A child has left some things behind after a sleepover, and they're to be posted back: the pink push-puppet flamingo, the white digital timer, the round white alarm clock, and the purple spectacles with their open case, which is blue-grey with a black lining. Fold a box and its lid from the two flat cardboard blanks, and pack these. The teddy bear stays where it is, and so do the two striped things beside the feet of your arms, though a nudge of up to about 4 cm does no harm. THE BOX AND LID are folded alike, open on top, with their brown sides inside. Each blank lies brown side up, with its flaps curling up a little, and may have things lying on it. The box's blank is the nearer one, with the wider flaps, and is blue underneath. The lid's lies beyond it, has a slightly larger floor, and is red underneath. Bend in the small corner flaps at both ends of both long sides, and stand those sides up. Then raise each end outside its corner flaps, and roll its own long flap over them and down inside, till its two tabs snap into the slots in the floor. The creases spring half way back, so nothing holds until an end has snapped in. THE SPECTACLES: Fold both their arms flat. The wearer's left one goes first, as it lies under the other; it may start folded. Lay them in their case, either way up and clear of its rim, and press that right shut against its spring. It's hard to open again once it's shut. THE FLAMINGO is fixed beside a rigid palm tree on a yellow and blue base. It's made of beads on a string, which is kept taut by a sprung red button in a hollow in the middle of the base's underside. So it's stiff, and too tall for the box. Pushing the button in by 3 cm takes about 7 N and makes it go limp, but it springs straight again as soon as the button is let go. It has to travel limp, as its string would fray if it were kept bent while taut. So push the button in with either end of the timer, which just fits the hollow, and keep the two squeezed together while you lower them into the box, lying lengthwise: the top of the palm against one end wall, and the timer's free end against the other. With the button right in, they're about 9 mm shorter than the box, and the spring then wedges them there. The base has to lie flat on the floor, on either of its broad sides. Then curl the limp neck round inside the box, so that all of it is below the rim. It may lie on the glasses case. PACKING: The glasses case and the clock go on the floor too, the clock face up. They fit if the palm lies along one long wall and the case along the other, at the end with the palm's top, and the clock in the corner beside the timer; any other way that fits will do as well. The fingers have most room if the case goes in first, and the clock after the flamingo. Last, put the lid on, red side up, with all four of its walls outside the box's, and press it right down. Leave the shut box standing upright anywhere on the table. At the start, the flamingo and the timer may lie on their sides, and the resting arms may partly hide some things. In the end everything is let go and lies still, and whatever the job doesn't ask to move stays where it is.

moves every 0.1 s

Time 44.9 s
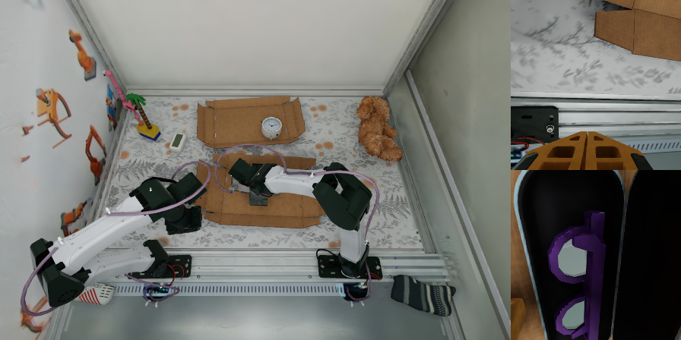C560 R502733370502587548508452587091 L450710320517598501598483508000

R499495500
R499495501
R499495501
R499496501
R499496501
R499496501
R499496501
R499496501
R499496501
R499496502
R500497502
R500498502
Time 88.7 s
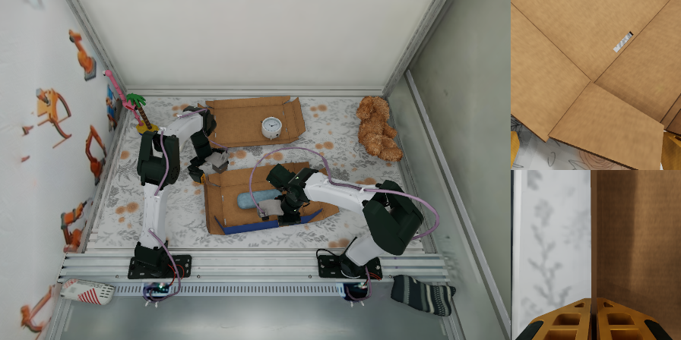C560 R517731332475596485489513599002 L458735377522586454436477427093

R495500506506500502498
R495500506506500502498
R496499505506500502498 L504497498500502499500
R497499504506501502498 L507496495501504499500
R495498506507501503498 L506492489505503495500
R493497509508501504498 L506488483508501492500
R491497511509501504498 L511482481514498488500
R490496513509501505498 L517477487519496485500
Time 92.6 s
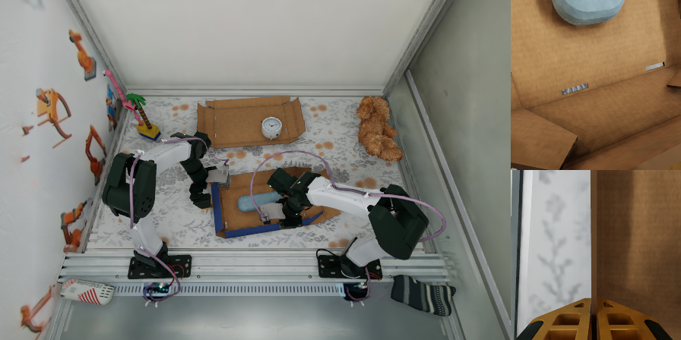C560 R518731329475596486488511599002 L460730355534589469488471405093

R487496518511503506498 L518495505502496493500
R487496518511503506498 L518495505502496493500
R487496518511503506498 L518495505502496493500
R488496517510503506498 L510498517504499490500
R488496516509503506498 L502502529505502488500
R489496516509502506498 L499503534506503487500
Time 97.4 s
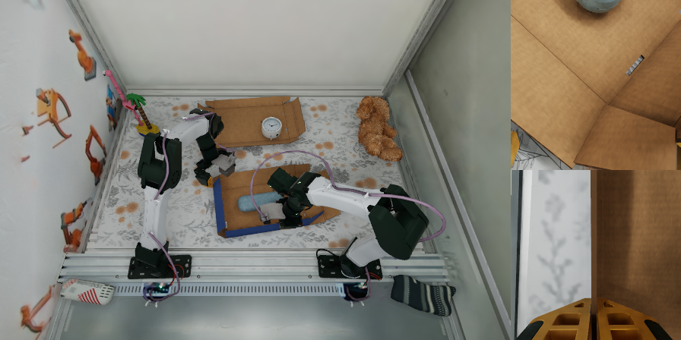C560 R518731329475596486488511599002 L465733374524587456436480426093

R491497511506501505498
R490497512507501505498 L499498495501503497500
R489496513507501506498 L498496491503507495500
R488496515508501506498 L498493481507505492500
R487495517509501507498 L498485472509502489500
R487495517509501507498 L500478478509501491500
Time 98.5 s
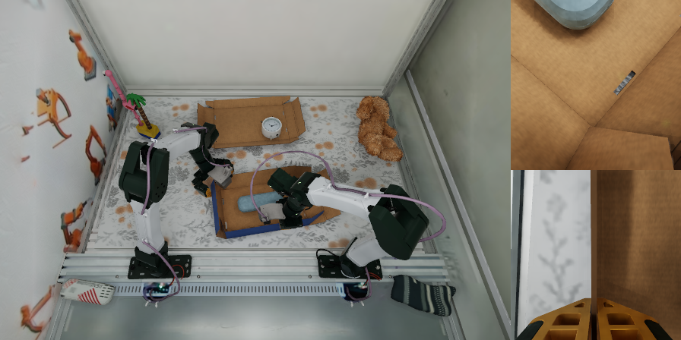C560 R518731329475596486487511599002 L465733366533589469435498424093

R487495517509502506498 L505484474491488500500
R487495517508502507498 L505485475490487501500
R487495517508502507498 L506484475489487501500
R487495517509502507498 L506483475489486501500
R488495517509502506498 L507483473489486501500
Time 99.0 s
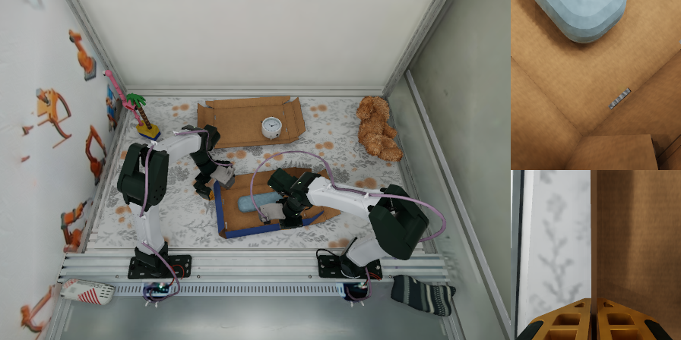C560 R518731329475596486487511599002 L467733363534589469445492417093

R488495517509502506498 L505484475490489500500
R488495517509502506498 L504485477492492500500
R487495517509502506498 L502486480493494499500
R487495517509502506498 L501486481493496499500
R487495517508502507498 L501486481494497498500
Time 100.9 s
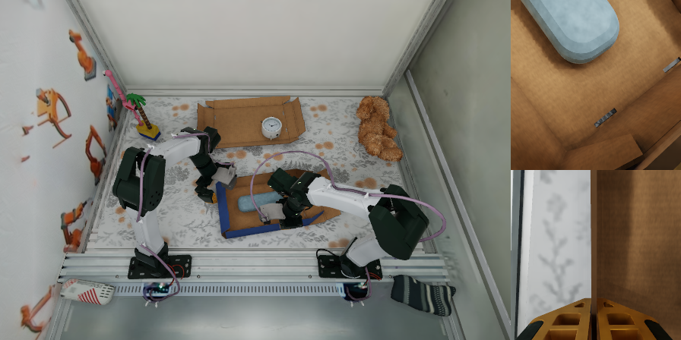C560 R518731329475596486487511599002 L468729359537587468452489413093

R487495517509502506498 L498497493497500501500
R487495517508502507498 L498497493497500501500
R487495517508502507498 L498497493497500501500
R487495517508502506498 L498497493497500501500
R488495517509502506498 L498497493497500501500
R488495518509502506498 L498497493497500501500
R488495517509502506498 L498498493497500501500
R487495517509502506498 L498499494497500500500
R487495517509502506498 L498500495
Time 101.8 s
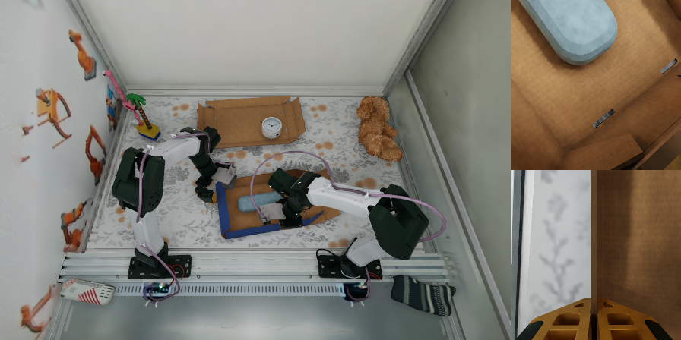C560 R518731329475596486487511599002 L468729359537587468452488413093

R487495517509502507498 L498500496
R487495516509502507498 L499498494491498504500
R488495515509502506498 L500496493484495508500
R488496515510502506498 L502495495479493511500
R488496515510503506498 L503500498476492513500
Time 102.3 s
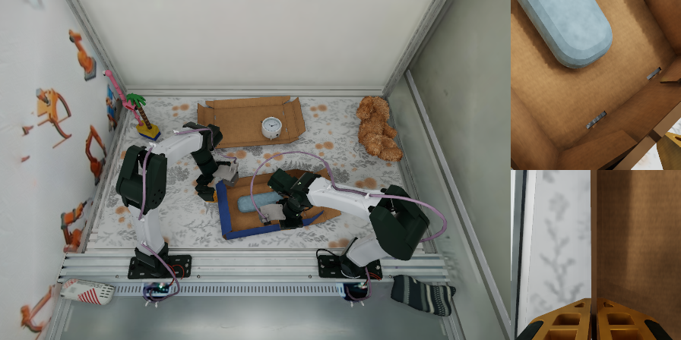C560 R519731329475596486486510598002 L469725358533585459458475413093

R489496515511503506498 L503503498475492514500
R490496515511503505498 L503502497476492514500
R490496515510503505498 L504503497483487509500
R490496516509503505498 L504505496489483505500
R490496516509503505498 L505507496494479503500
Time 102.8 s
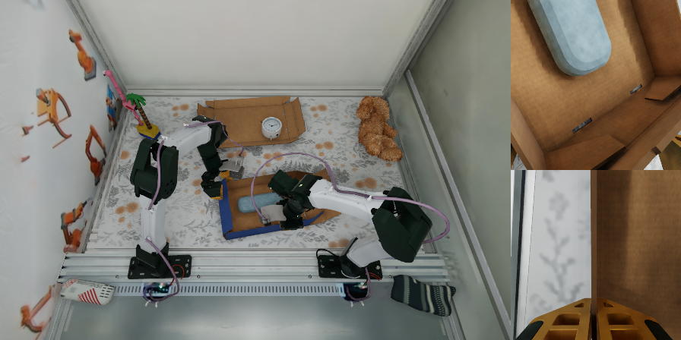C560 R519731328475596488486508599002 L471725357531579447475453415093

R490496516509503505498 L505507498497477502500
R490496516509504505498 L505504502501476501500
R489496516508504505498 L506505506502476501500
R489496517508504505498 L505508507507482501500
R489496517508504505498 L504511507511489501500
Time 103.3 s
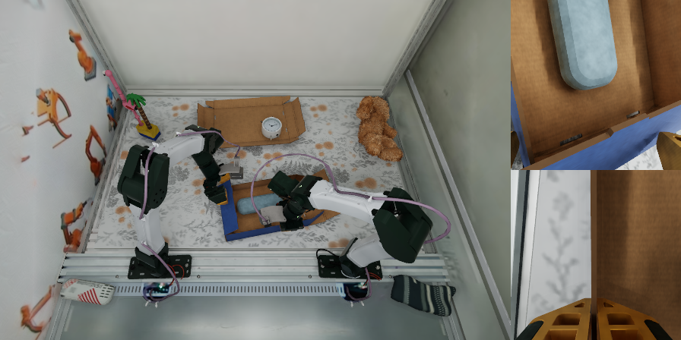C560 R519731328475596488485508598002 L473725354543579457497453412093

R489496517508504505498 L502511507511494501500
R489496517508504505498 L501512507513497502500
R489496517508504505498 L500515507516498503500
R489496517508504505498 L499514507515499504500
R489496517508504505498 L499513509511500504500
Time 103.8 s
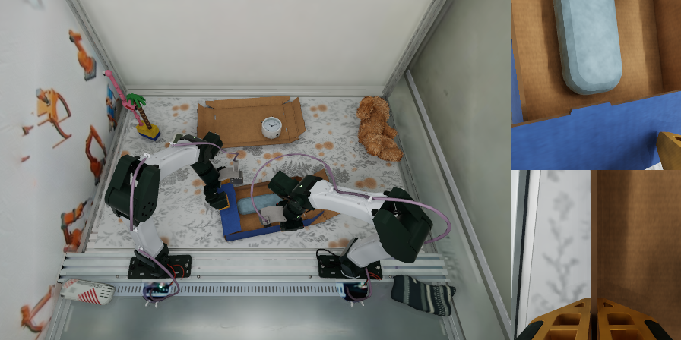C560 R519731328475596488484508598002 L473726352545583468501464407093

R489496517508505505498 L498512511508500504500
R489496517508505505498 L498511512506500503500
R489496517508505505498 L498511512506501503500
R489496517508505505498 L498511511506501503500
R489496517508505505498 L498511512506501503500
R489496517508505505498 L498511512506501503500
R489496517508505505498 L498511512506501503500
R489496517508505505498 L498511511506501503500
R489496517508505505498 L498511512506501503500
R489496517508505505498 L498511511506501503500
R489496517508504505498 L498511511506501503500
R489496517508505505498 L498511511506501503500
R489496517508505505498 L498511511506501503500
R489496517508505505498 L498511511506501503500
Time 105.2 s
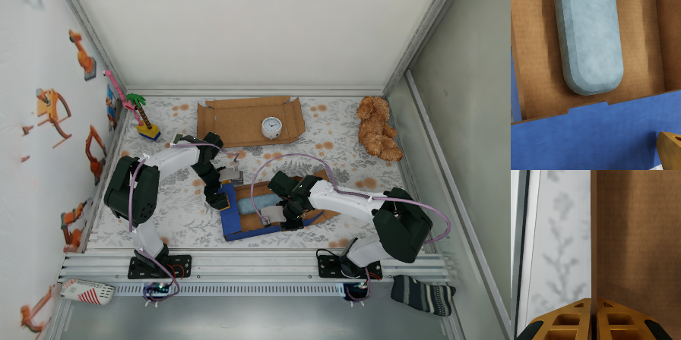C560 R519731328475596488484508598002 L474726352545584470501465406093

R489496517508505505498 L498511511506500503500
R489496517508505505498 L498509510505500502500
R489496517508505505498 L497508509503500502500
R489496517508505505498 L497506508502500502500
R489496517508505505498 L497506507502499502500
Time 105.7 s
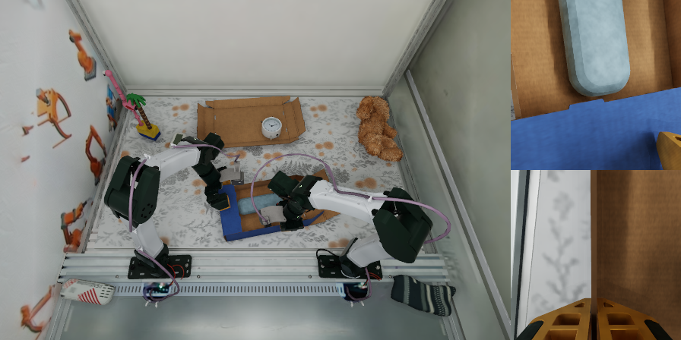C560 R519731328475596488484508598002 L474727353544585471501468405093

R489496517508505505498 L497506507502499502500
R489496517508505505498 L497506507502500502500
R489496517508505505498 L497506507502500502500
R489496517508505505498 L497506507502500502500
R489496517508505505498 L497506507502500502500
R492497513510504505498 L493506512501492504500
R494497509512504505498 L488505517501485505500
R497498505513504505498 L485505520500479506500
R498498503513504505498 L482504521500476507500
R498499505510503504498 L481502523501474508500
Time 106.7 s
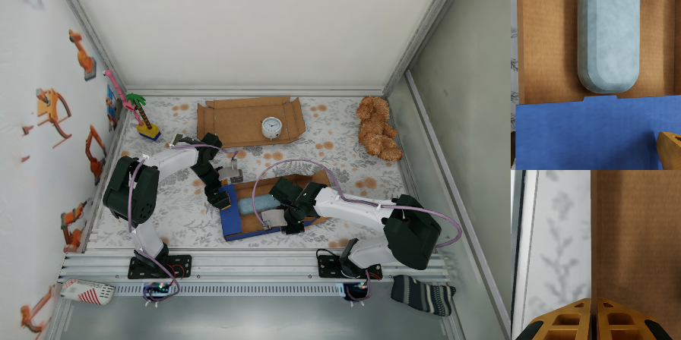C560 R519731327473596498484498599002 L472728354545585473516462409093

R497499506507503503498 L480501526503473508500
R497498507504503502498 L481500523502473508500
R497499506504503502498 L482500521501473507500
R497498506503503502498 L485498517500474504500
R497498506503503502498 L487496515500474503500
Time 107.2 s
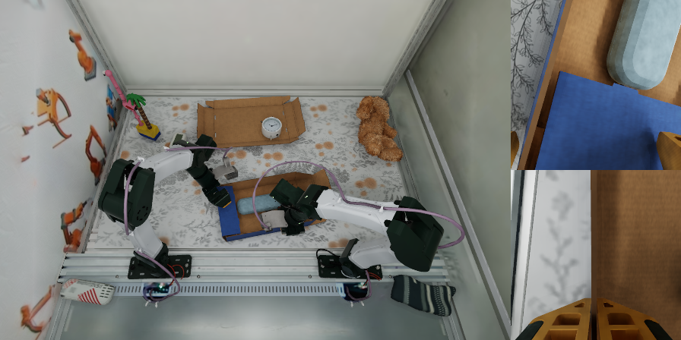C560 R519731327473596499484497599002 L468730355544587479543459420093

R497498506503503502498 L488496515500474503500
R497498506503503502498 L488495515499474503500
R497498506503503502498 L488496514499474503500
R497498506504503502498 L489495514499473502500
R497498506504503502498 L489495514499473502500
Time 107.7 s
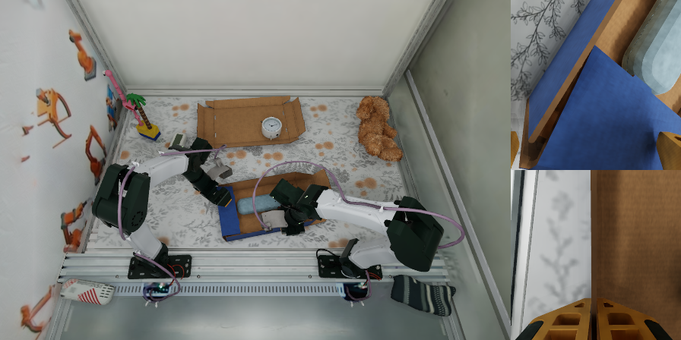C560 R519731327473596499484497599002 L465731353545588482564455438093

R497498506503503502498 L489495514499473502500
R497498507503504502498 L493494513499473501490
R497498506503503502498 L498492511500473500490
R497498506503503502498 L500491510500472500485
R497498506503503502498 L502491510500471499490
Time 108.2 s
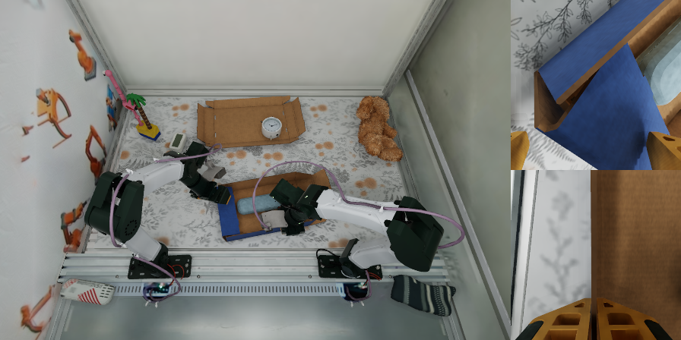C560 R519731327473596499484497599002 L464731351547587487579452463077

R497498506503503502498 L503491510499471499485
R497498506503503502498 L503491509499471499490
R497498506504503502498 L504490509499471499486
R497498506504503502498 L503491509499471499490
R497498506503503502498 L502491510501477499495
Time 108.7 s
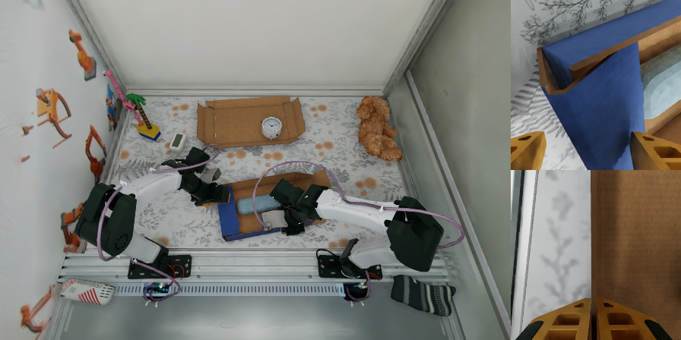C560 R519731327473596499484497599002 L466730349549587495587451491056

R497498507503504502498 L502492510500478499490
R497498506503504502498 L503491508500477498490
R497498506503503502498 L502492509501480499495
R497498506503503502498 L499493510502485499500
R497498506503503502498 L499493511503491499500
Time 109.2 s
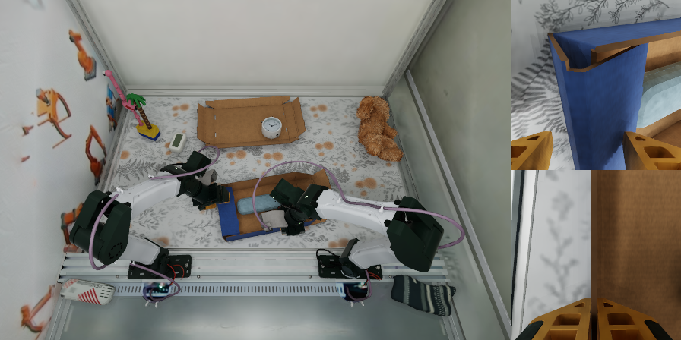C560 R519731327473596499484497599002 L467730348549587500587451509047

R497498506503503502498 L499493511504494499500
R497498506503503502498 L499493511505495499500
R497498506504503502498 L499493511505495499500
R497498506504503502498 L499493511506496499500
R497498506503503502498 L499492511506496499500
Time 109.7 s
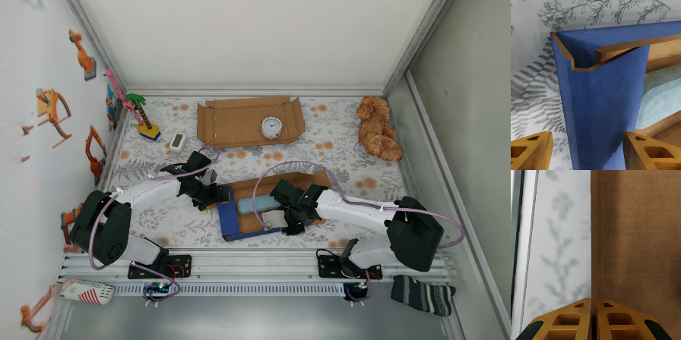C560 R519731327473596499484497599002 L467730348549587500587451511047

R497498507503504502498 L499492511506496499500
R497498506503504502498 L499492511506497500500
R497498506503503502498 L499492511506497500500
R496498506503503502498 L499492511506497500500
R497498506503503502498 L499492511506497499500
R497498506503503502498 L499492511506497499500
R497498506503503502498 L499492511506497499500
R497498506504503502498 L499492511506497499500
R497498506504503502498 L499492511506497499500
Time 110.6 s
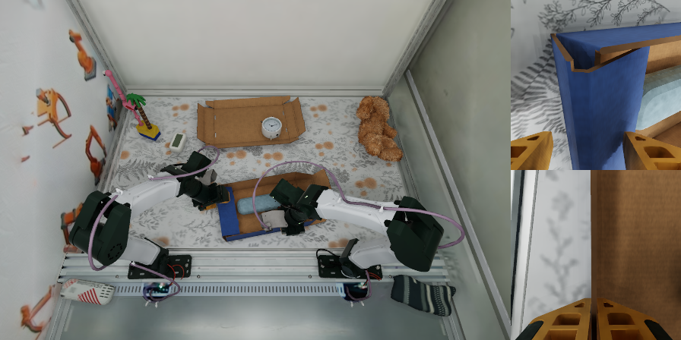C560 R519731327473596499484497599002 L467730348549587502587451511047

R497498506503503502498 L499493510505497499500
R497498507503504503498 L499494508503498499500
R497498506503503502498 L500497505
R497498506503503502498 L501497504
R497498506504503502498 L501497503
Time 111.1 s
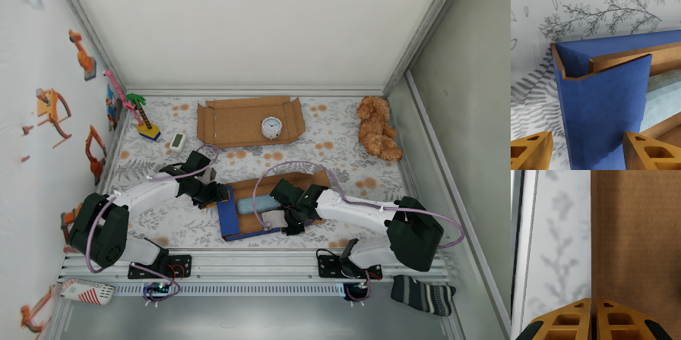C560 R519731327473596499484497599002 L467729349549587505586451511047

R497498506504503502498 L501497503
R497498506503503502498 L501497503
R497498507503504502498 L501497504
R497498506503503502498 L501497504
R497499507503503502498 L500499503500498503500
R498499507502503502498 L500501502499498507500
R499500508501502501498 L500503503498497511493
R500500508 L499504503497497514492
R501501508500502500498 L498509502495497519500
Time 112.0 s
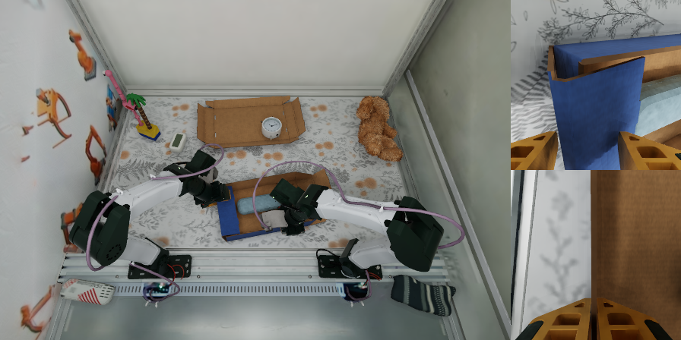C560 R519731327473596499485497599002 L468729350542591506590458512040

R501501508499501500498 L496515499493497523500
R501501508 L495517497491498525500
R501502507499500500498 L494518496491498526500
R501502507 L493517495491498525500
R501502507 L492516494492498523500
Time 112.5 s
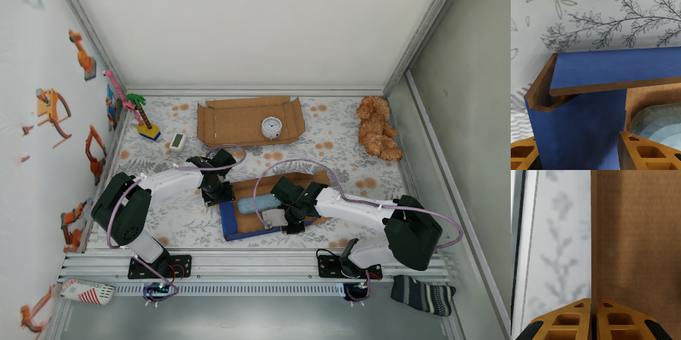C560 R519731327472596496485499599002 L470734351517598502598482514039

R501502507 L492515494492498521500
R501502507 L492514493493498519500
R501502507 L492511493493499516500
R501502507 L490508493494499512500
R501502507 L487505493495499509500
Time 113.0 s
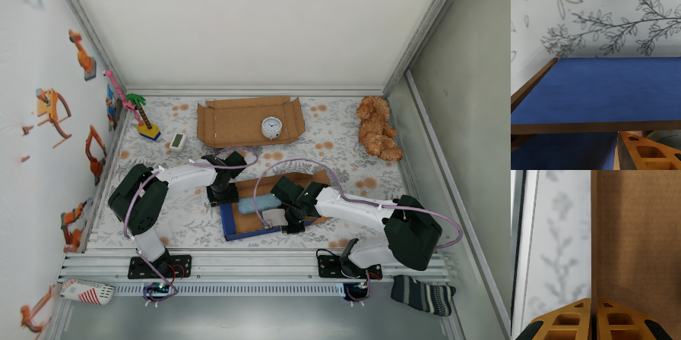C560 R519731327472596496485500599002 L470737351504600500599496515039

R501502507 L486504492495499508500
R501502507 L485504492495499507500
R501502507 L483504492495499507500
R501502507 L482505491495499508500
R501502507 L482505491495499508500
R501502507 L482505491495499508500
R501502507 L483505491495499507500
R501502507 L483505491495499507500
R501502507 L483505491495499507500
R501502507 L483504491495499507500
R501502507 L483504491495499507500
R501502507 L484504491495500507500
R501502507 L485503491495500507500
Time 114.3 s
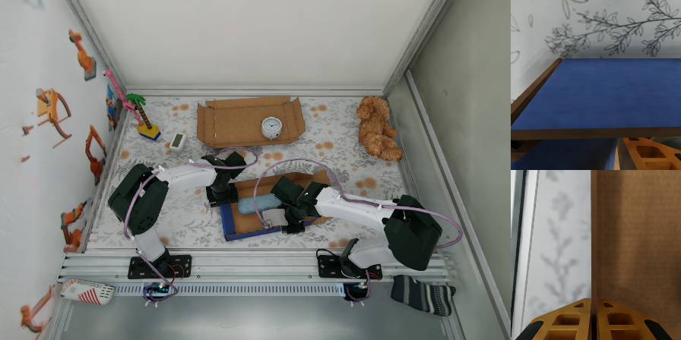C560 R519731327472596496484500599002 L469737351503600499599497515039

R501502507 L485503491495500507500
R501502507 L485503491495499507500
R501502507 L485503491495499507500
R501502507 L485503491495499507500
R501502507 L485503491495500507500
R501502507 L485503491495500507500
R501502507 L485503492495500507500
R501502507 L486503492495500506500
R501502507 L486503492495499506500
R501502507 L486503492495499506500
R501502507 L486503492495499506500
R501502507 L486503492495500506500
R501502507 L486503492495500506500
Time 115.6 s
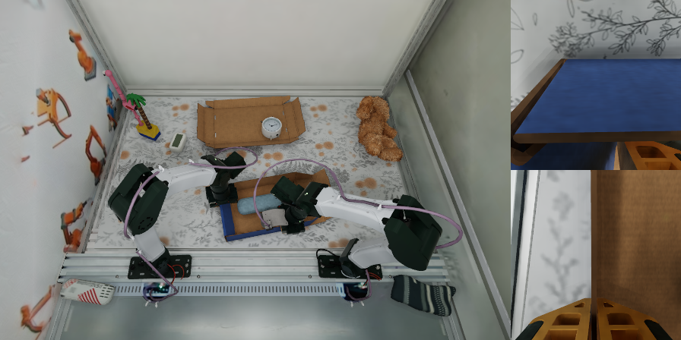C560 R519731327472596496484500599002 L469737351502600499599498516039

R501502507 L487503492496500506500
R501502507 L489503493496500505500
R501502507 L490503494497500505500
R501502507 L492503494497500504500
R501502507 L492503494497500504500
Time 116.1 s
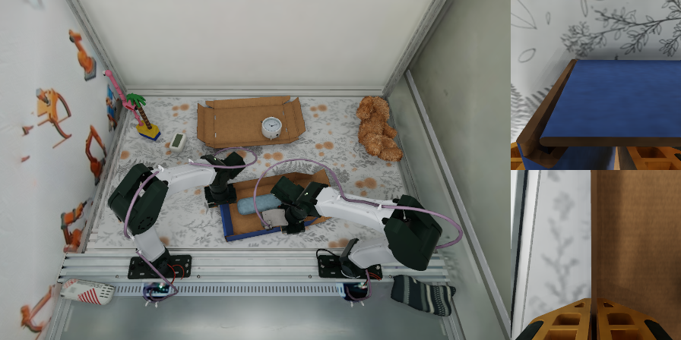C560 R519731327472596496484500599002 L467737350500600498599500516039

R501502507 L493503494497500504500
R501502507 L493503494497501504500
R501502507 L495500496498500502461
R501502507 L497497498499500501461
R501502507 L497497498499500501484
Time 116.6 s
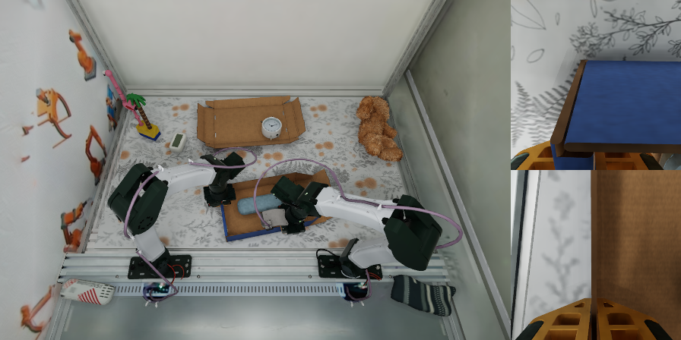C560 R519731327472596495484500599002 L466737350499600498599502516008

R500502507 L500497499499501500493
R500502507 L500497499499501500493
R500502507 L500497499499500500493
R500502508 L500497499
R500502507 L500497499
R500502507 L500497499
R500502508 L500497499
R501502507 L500497499
R500502507 L500497499
R500502507 L500497499
R500501505502500499515 L500497499
R500501503501500500515 L500497499
R499500502501500500528 L501497499
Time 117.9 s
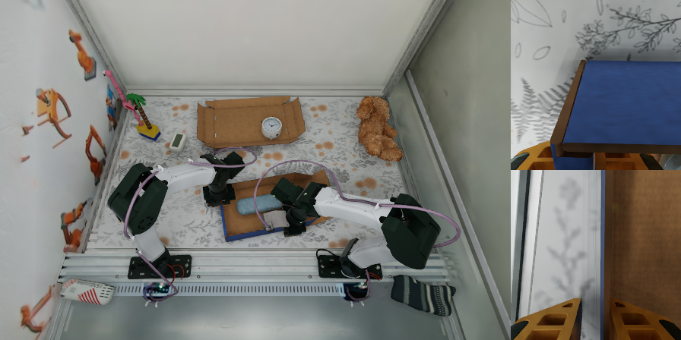C560 R521733325476597493484503599020 L465737350498600497599503516008

R492494504502499504518 L503499500
R489480506503499505509 L503500501
R488467507504499506500 L503500501
R485454509505499507500 L503500501
R482445512506500509500 L503500501
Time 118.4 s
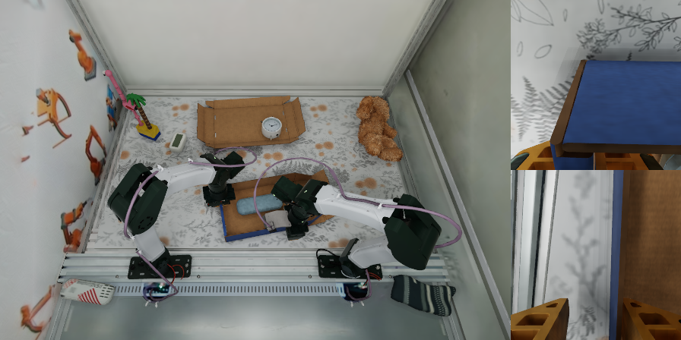C560 R523728324479597490484507599033 L465737350497600496599503516008

R489455512506508508500 L503500501
R499470510504515506500 L503500501
R505481508503521504495 L503500501
R507485511503525503495 L503500501
R508488512504527502494 L503500501
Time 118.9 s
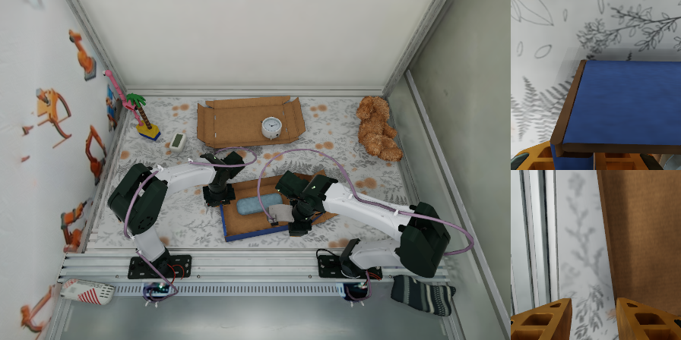C560 R525722324479597492500508600029 L465737350497600496599503516008

R509489512504527502500 L503500501
R508489512504527502495 L503500501
R508489513505527502500 L503500501
R508490513505528502495 L503500501
R509491513505528502500 L503500501
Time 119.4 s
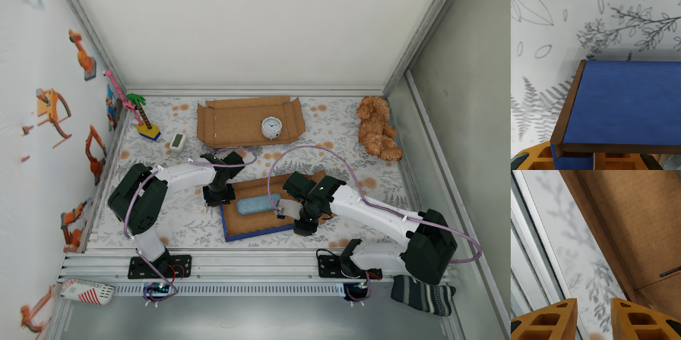C560 R534722324484599496535509593021 L465737350497600496599503516008

R510491513505528501495 L502500501
R510491513505527501500 L502500502
R509491513505527501495 L502500502
R510491513506527501500 L502500501
R510491513506527501495 L502500501
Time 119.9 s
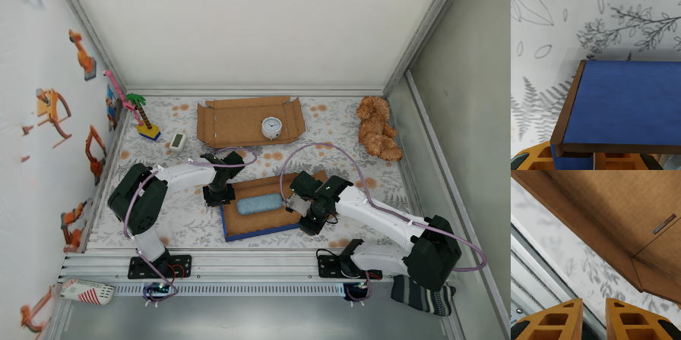C560 R541722323490599498563508577014 L465737350497600496599503516008

R511491513506527501500 L502500501
R511492513506527501500 L502500502
R511492513506527500500 L502500502
R511493513506527500500 L502500502
R512493513506527500500 L502500501
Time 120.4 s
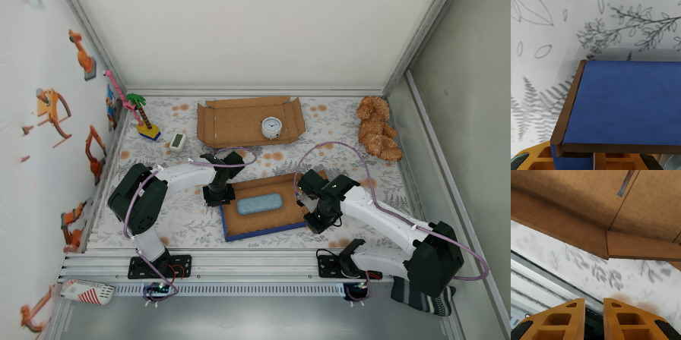C560 R548722323495600498585505552011 L465737350497600496599503516008

R511493513506526500495 L502500501
R510492512506523500495 L502500501
R507493513507519500500 L502500501
R503493513507513501500 L502500501
R503493513507512501496 L502500502
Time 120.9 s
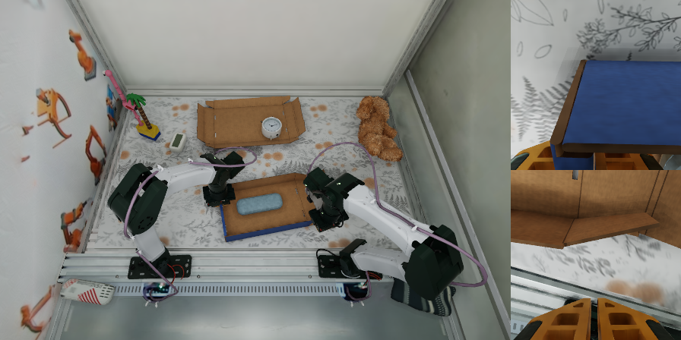C560 R552722323499600496595502531002 L465737350497600496599503516008

R504493513507512501500 L502500502
R505493513507514501500 L502500502
R505493513508513501500 L502500501
R502493512508509501500 L502500501
R500493512508505502500 L502500501
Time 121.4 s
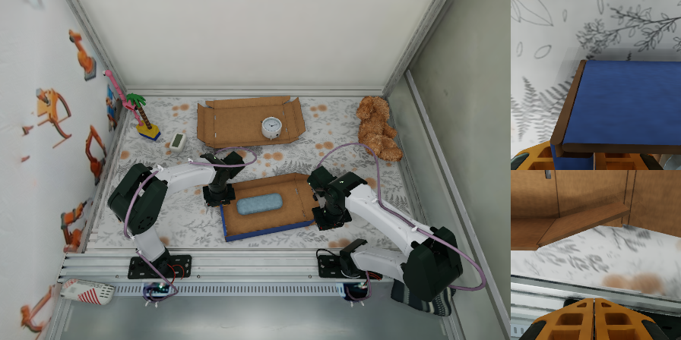C560 R555722323501600495598500518000 L465737350497600496599503516008

R498493513508503502500 L502500502
R497493513509502503500 L501500501
R497493513509502503500
R497494513509502503500
R497494513508501503500
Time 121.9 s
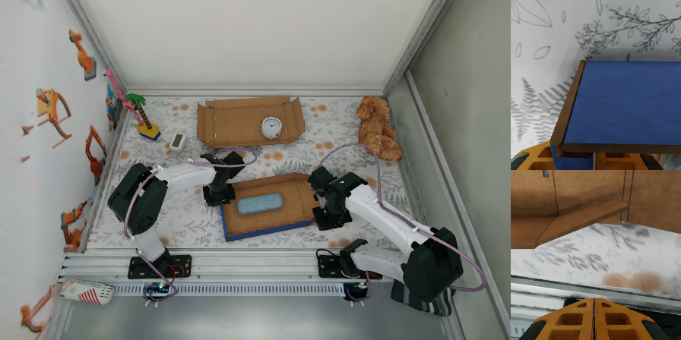C560 R555722322501600495599499517000 L466737350498600497599503516008

R497493513508501502500
R497493514509501503500
R497493514509501503500
R496493514509501503500
R496493514509501503500
R496493514509501503500
R496493514509501503500
R496493514509501503500
R496494513508501503500
R496495512506501502500
